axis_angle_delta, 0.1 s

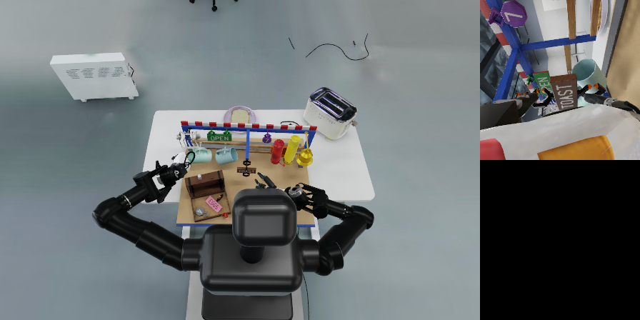R 389 -38 194, 90 44 2, -4 14 -99, 55, tips -45 109 189, -51 188 198, -51 123 149, -71 125 142, -93 128 136. L 388 347 210, -14 49 -86, 87 -35 -34, 59, tips -1 124 173, 2 204 183, 17 140 131, 32 150 122, 53 158 115. Camera -172 33 1299, 51 1 -86, 3 -100 0

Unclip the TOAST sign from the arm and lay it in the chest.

right position: 0.0 -0.1 -0.2; rotation: -0.69 0.39 -0.61 0.3; gripper: 6.2; thumb: 0.0 0.1 0.0
left position: 0.0 0.0 0.0; rotation: 0.19 0.16 -0.97 0.1; gripper: 6.4; thumb: 0.0 0.0 0.0; index: 0.0 -0.1 0.0; little: 0.0 0.0 0.0
